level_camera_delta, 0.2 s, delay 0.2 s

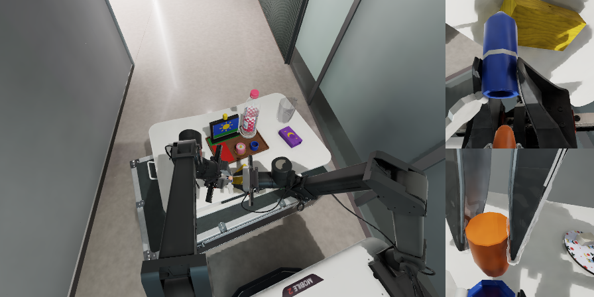R 22 632 295, -98 20 8, 1 -35 93, 22. L 20 575 278, 58 80 17, 19 -34 92, 12. Camera 709, 0 83 56, 100 0 0

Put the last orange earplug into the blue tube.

R500500500500500500478 L501509500498500498488
